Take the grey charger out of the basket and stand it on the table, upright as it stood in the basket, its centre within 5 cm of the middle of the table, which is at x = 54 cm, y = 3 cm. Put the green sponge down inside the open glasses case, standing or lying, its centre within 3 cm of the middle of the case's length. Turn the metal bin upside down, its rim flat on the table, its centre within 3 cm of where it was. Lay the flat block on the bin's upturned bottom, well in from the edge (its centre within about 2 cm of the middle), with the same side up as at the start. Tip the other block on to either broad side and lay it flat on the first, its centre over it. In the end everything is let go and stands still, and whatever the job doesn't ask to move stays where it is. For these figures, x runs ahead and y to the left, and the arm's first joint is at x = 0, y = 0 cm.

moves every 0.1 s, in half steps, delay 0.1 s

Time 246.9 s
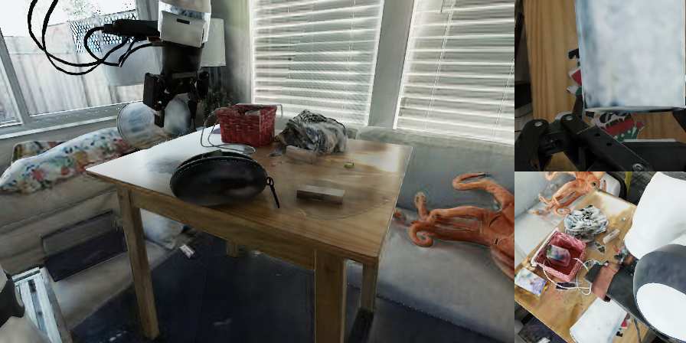C522 R450535405478596515557500582083e391438305

R489434485467502456490
R491438485467502456490
R493444486467502456490
R493448486467502454490
R495452486465500454490
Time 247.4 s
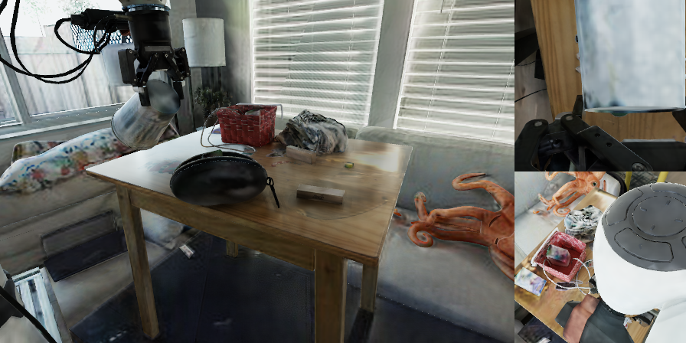C522 R446526405508600496555499583083e383440303

R495456488465500454490
R495460490467502454490
R497466492467502454490
R498474494467502456490
R498480496465502456490
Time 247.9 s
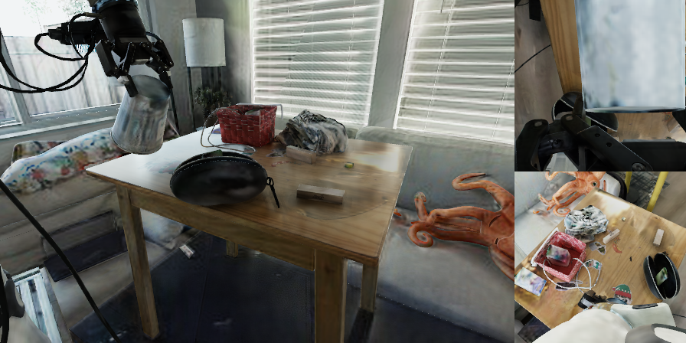C522 R442521403538590478554498584083e378441306

R500490498465502456490
R502496502465502456490
R506504504467502456490
R508508505469502460490
R510508507476504470490
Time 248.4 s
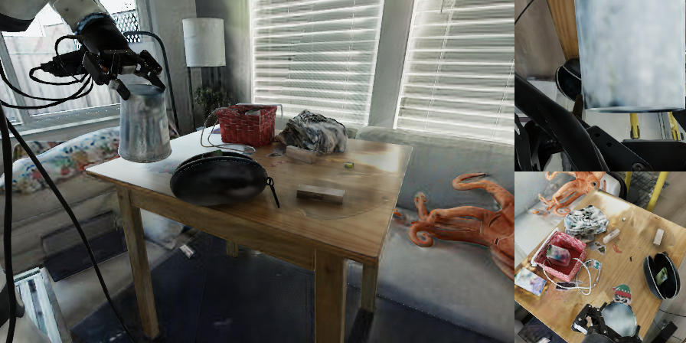C522 R440522402563568463552498585083e378440313

R510506507483504483490
R512504507489504491490
R512502505490504493490
R512502503490504493490
R508504501490504493490
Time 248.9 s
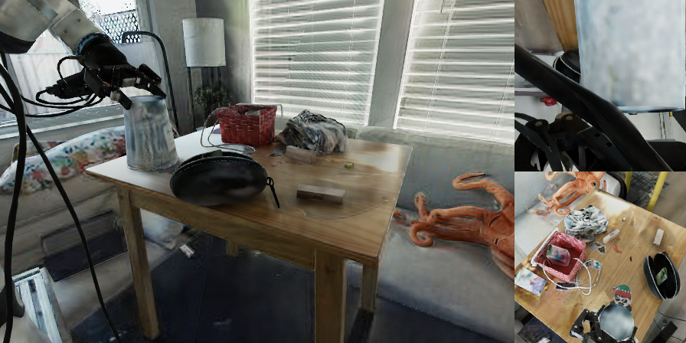C522 R440525403570558458552499585083e382439321

R508502501492504495490
R508502501494504498490
R508502501496504500490
R510502501496504502490
R510502499496504502490
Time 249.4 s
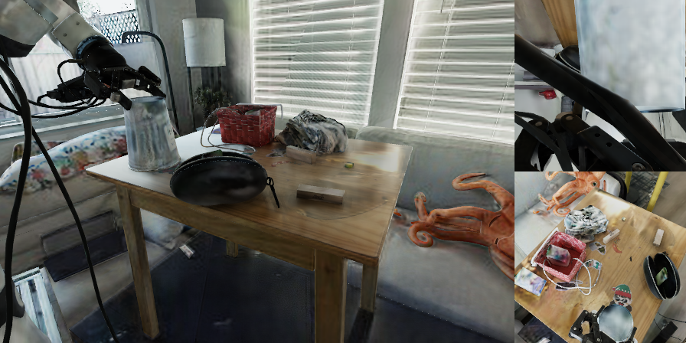C522 R440525403572555458552499586083e384439323

R510502499496504502490
R508502501
R504502500
hold
hold
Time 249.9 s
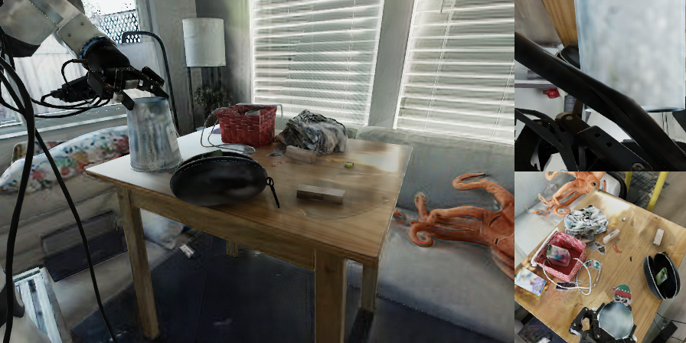C522 R442526403571555455553500585083e385439324

hold
hold
hold
R498500498500500500514
hold
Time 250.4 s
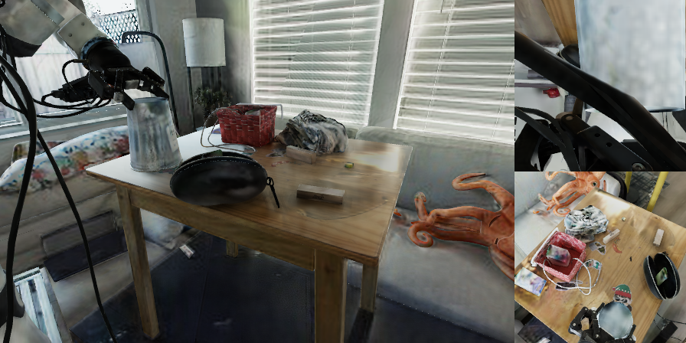C522 R442526403570555455553501585083e386439325

hold
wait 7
R494476502
R490454507
R512444495507498509500
R537442482513496521500
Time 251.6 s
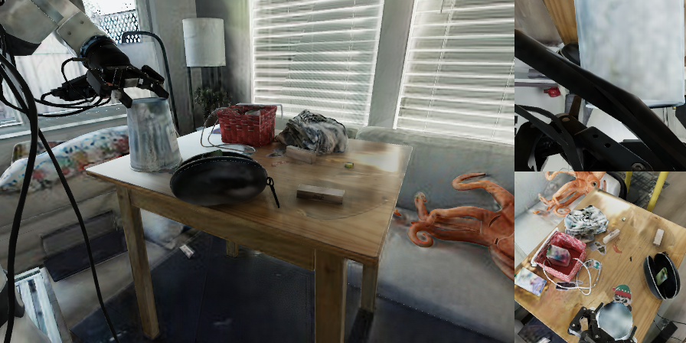C522 R442524403570555455554500584087e385439324

R540454477511494523500
R556474468514490525500
R561496460516488527500
R561510458518488529500
R567518452518488531500
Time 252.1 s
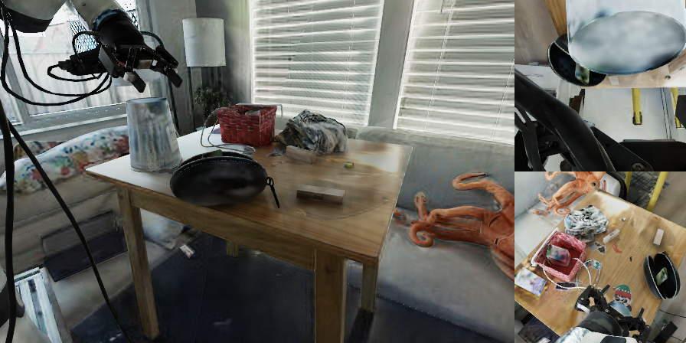C522 R451518399562567460554500584087e379440315

R569522452520486531500
R565524456518486531500
R565526456520484531500
R565528458520484533500
R563528462520486531500
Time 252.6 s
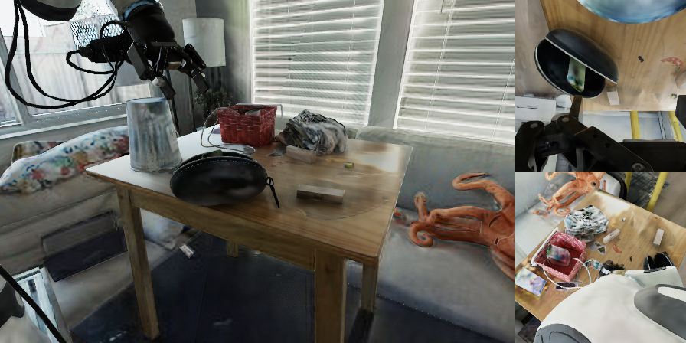C522 R466521390549581469552501586087e378441307

R565530462520486533500
R566532464520486533500
R566530466520486531500
R570532467520486531500
R574536469518486533500
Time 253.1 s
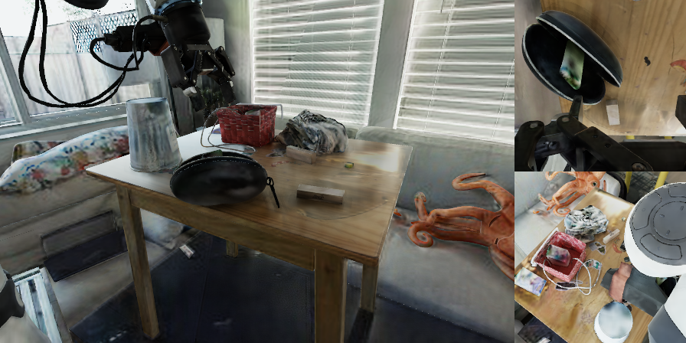C522 R479526382534592481548501588087e382440304

R576538469518488533500
R582538471518488533500
R588534474518488533500
R590532476516488531500
R594532476516488531500
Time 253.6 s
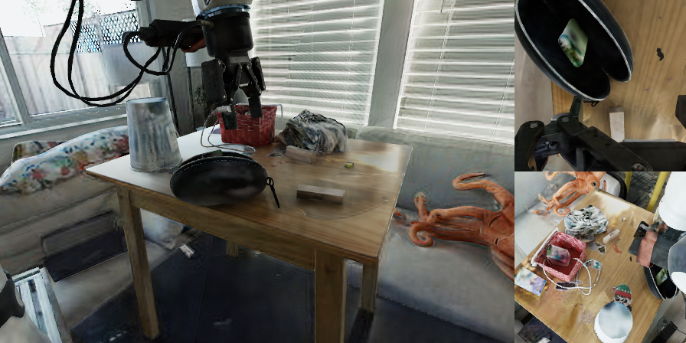C522 R491532373515599492544501590087e390438306

R596534474516490531500
R596534474516490531500
R594534472514490533500
R586530474512490531500
R578526477510490529500
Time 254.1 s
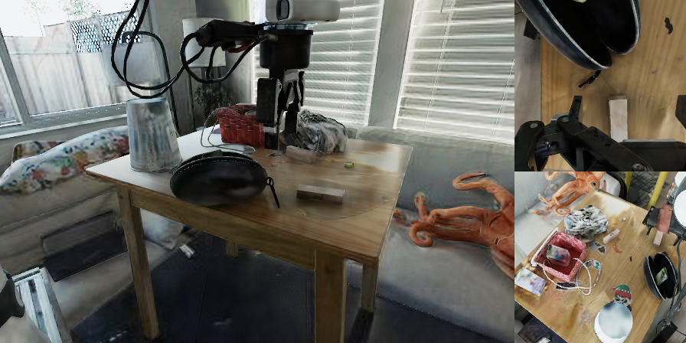C522 R507539366494600503541499591087e406437313

R567522482508490525500
R553516489505490518500
R543512491505492514500
R536508494505492512500
R531506492505494512500
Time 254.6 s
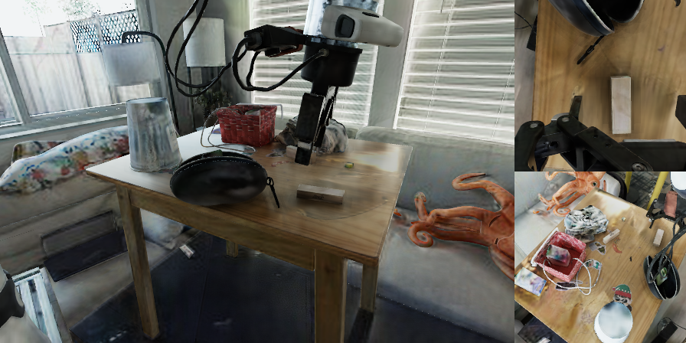C522 R515542363484599506539500592087e418438320

R529504492505494510500
R529504492505494510500
R527506492505494510500
R527506492505494510500
R524504494503494508500
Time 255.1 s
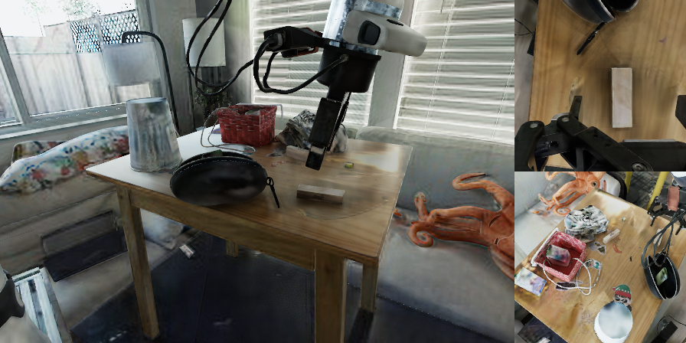C522 R519544361478597508538501593087e423440323

R518502495504496504500
R514500499
R510498501
R508498501
R508498501
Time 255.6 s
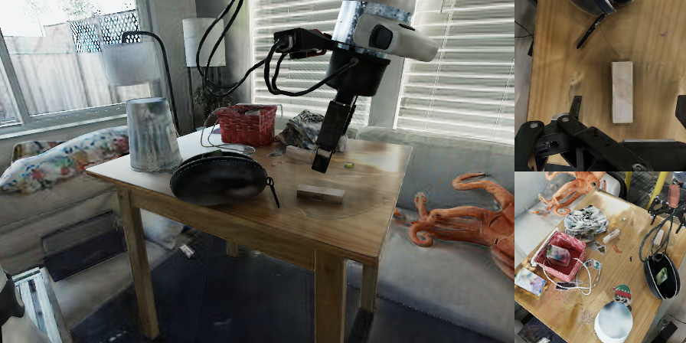C522 R520544360477597509537501593087e425440324

R506500498
R506500498
hold
hold
hold
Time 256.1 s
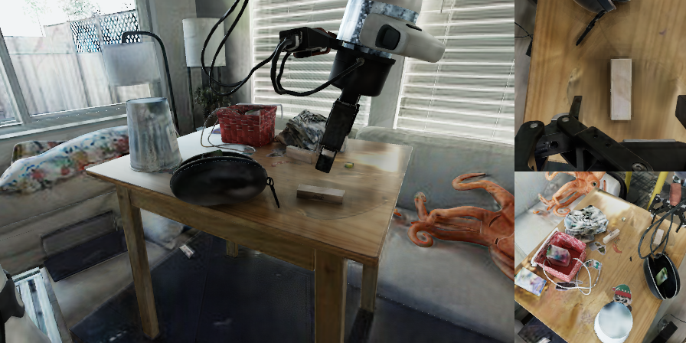C522 R521544360477597509536500593087e427441324

hold
hold
hold
R496516500500500500460
R496532500500498500460
R494544500500498500460
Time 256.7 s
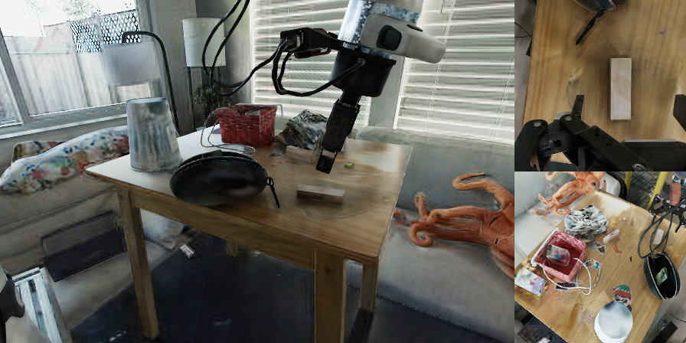C522 R521544360476597509536500593079e427441325

R494550502500500500469
R496550502500500498479
R498540502500500496488
R498532502
R498528502
